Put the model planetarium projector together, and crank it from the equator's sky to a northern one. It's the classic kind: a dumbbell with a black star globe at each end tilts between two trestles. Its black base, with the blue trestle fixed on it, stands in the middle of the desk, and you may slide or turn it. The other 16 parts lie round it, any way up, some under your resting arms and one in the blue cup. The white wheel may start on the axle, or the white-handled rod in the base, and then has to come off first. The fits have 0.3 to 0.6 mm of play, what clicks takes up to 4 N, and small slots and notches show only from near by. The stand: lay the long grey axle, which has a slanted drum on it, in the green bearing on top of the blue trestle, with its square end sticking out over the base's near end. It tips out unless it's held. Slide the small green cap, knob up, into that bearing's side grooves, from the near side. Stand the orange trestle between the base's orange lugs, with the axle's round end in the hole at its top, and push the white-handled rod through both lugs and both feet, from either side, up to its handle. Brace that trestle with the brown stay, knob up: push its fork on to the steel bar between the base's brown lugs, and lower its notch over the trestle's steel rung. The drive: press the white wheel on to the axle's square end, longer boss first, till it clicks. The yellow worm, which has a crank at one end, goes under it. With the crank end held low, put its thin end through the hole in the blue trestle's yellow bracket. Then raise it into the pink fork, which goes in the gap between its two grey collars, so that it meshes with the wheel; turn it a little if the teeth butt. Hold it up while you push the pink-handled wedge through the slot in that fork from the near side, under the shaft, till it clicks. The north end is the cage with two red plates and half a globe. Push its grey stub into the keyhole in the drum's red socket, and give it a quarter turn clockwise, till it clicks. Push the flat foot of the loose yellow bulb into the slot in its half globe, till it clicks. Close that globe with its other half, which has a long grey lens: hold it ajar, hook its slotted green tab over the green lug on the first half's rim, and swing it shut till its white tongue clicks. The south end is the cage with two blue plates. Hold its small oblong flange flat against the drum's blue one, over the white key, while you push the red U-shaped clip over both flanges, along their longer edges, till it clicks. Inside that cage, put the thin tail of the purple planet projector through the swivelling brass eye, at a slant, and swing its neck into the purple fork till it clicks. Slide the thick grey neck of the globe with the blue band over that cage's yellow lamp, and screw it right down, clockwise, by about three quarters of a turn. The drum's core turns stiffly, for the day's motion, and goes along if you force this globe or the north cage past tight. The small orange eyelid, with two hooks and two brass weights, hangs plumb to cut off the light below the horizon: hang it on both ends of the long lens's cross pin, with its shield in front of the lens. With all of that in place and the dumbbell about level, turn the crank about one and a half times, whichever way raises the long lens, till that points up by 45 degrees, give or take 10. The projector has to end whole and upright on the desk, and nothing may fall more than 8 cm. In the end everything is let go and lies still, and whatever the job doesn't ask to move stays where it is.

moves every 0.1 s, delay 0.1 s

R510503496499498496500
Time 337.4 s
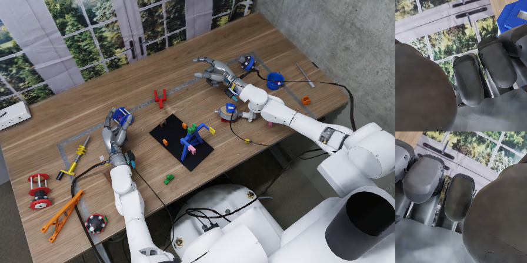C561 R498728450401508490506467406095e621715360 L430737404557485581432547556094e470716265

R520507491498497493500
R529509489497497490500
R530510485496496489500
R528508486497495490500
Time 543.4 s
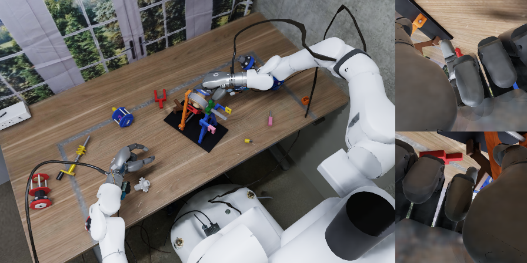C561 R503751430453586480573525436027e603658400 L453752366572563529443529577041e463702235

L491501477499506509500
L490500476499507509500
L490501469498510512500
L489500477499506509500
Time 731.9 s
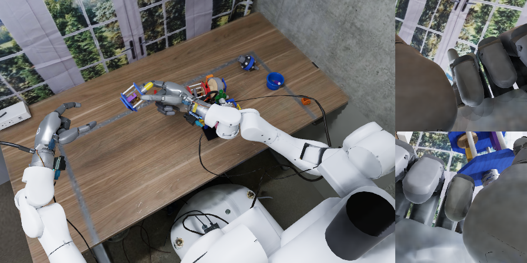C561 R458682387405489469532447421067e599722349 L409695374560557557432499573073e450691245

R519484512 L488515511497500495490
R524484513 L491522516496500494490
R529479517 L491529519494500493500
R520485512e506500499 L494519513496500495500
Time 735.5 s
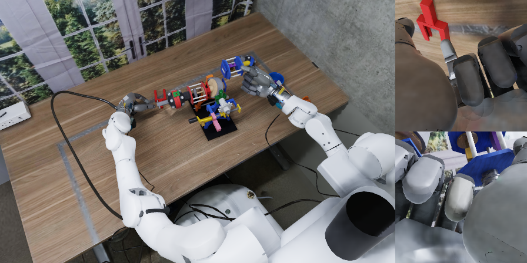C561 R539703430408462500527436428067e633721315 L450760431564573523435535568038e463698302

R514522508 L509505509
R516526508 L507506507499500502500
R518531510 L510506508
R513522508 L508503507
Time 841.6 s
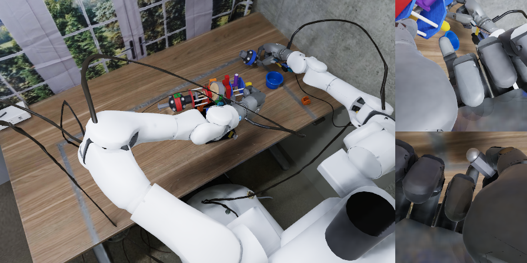C561 R573758492465592516482510402014e640694372 L538713408476535591596497527032e452630317

R506482466517498495490
R507482468518498495490
R508481469518498495490
R508482469517499495490
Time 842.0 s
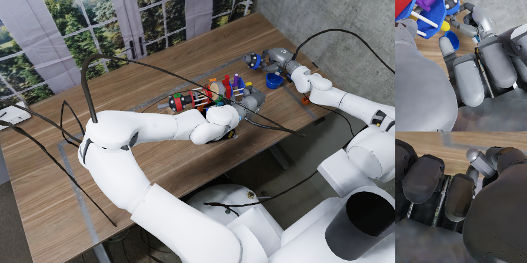C561 R575750479471587539486536408014e653692360 L538713408476535591596497527032e452630317

R508482470517499495490
R507482469517499495490
R508482469518499495490
R507482470518498495490
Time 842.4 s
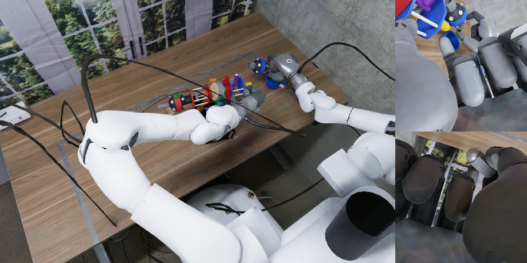C561 R579742467477576560490560420014e660690351 L538713408476535591596497527032e452630317

R508483470517499495490
R508482470517499496490
R507483470517499496490
R508484470517499495490
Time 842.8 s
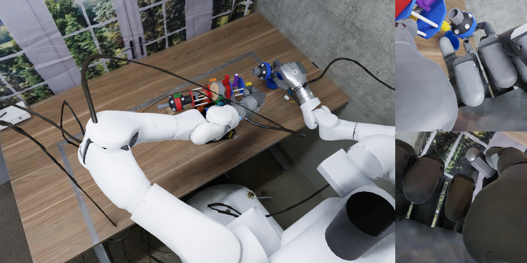C561 R582734455480560578496579439014e664690344 L538713408476535591596497527032e452630317

R508485470517499495490
R505486472515499495490
R502488474514499496490
R497493484508499498490e498513482
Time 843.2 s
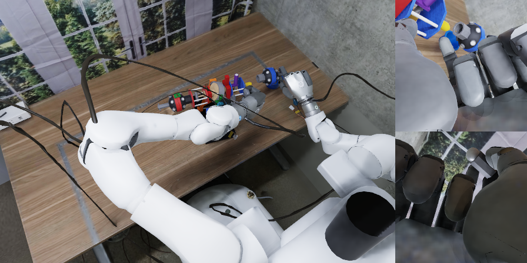C561 R584727444483541590503591459014e666691338 L538713408476535591596497527032e452630317

R495500493e496513484
R495499499
R494497499
R492497498
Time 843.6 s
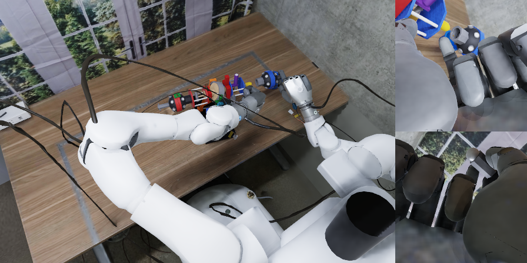C561 R582726440483537591504593463014e665695333 L538713408476535591596497527032e452630317

R495498498
R497498500e497506494
R499498501e497506494
R501498502
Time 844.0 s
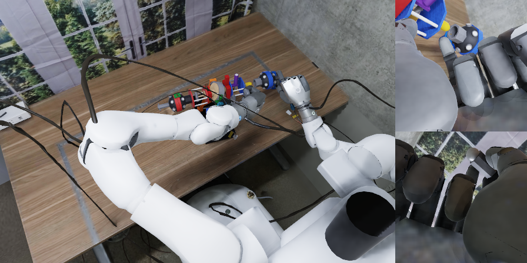C561 R580726440483537591504593463014e664696332 L538713408476535591596497527032e452630317

R501498501
hold
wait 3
R497499500
R494500498500501499490
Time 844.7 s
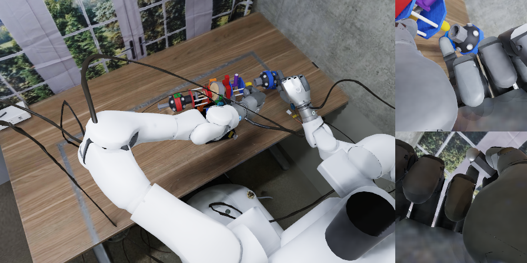C561 R580726440483537591504593463014e664697332 L538713408476535591596497527032e452630317

R494500498
R494499498
R496499499e496506496
R496499498e496506495
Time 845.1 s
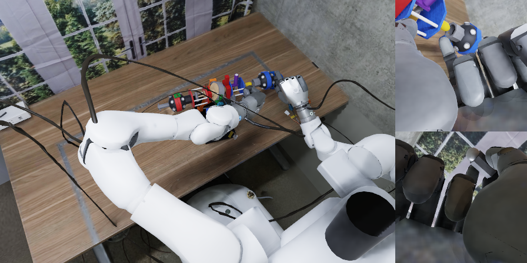C561 R578726439484537591505593463014e663698331 L538713408476535591596497527032e452630317

R496499499
R497498500
R498498500
hold
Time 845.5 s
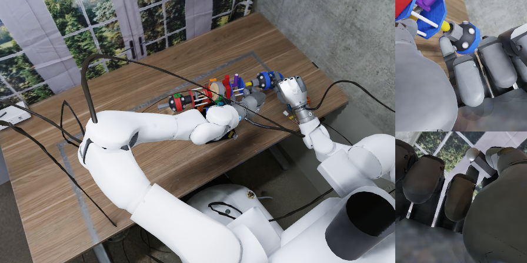C561 R577726439484537591505593463014e662699331 L538713408476535591596497527032e452630317

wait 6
R499500500
hold
hold
R499500499
R498500499
R498500499
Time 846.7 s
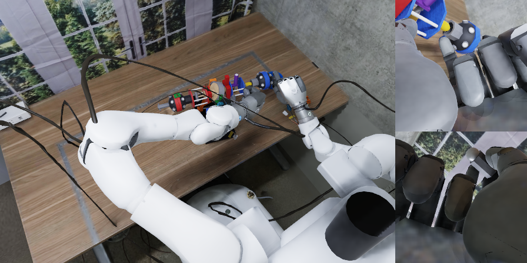C561 R576726439484537591505593463014e662699331 L538713408476535591596497527032e452630317

R498500500
R498500499
R498500499
R496500499
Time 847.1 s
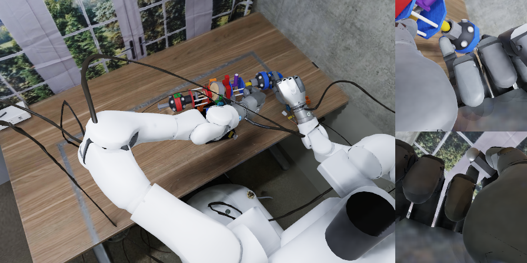C561 R576726438484537591505593463014e662699331 L538713408476535591596497527032e452630317

R494500498
R494500498e496506497
R494500498
R494500498
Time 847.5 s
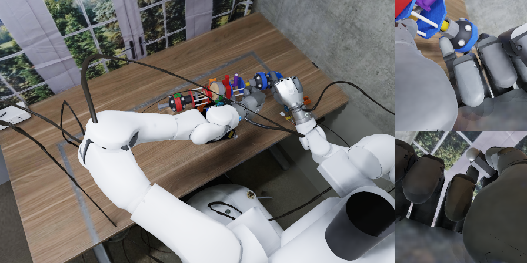C561 R574726438484537591505593463014e661701331 L538713408476535591596497527032e452630317

R495500498
R494500498
R493500498
R494500498
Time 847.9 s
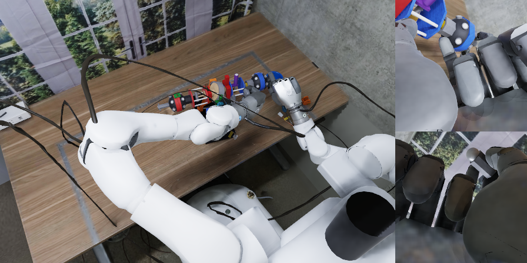C561 R571726437484537591505593463014e660702330 L538713408476535591596497527032e452630317

R497500499
R498500500
hold
R499500499
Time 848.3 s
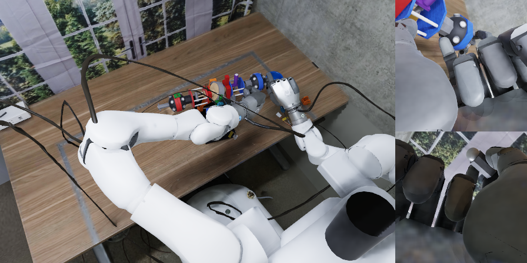C561 R570726437484537591505593463014e659703331 L538713408476535591596497527032e452630317

R499500499
R498500499
R497500499
R497500499
